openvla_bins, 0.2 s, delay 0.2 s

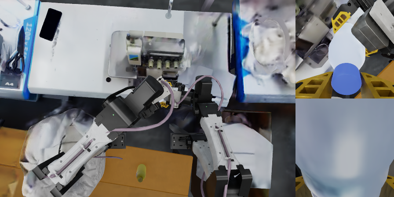R 66 -23 728, -88 -20 44, 13 -97 -19, 67. L 17 -5 613, 36 -17 92, 57 82 -7, 29. Camera 1166, -1 -7 -100

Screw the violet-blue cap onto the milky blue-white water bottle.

129 128 129 127 128 129 88 127 128 127 128 128 126 0
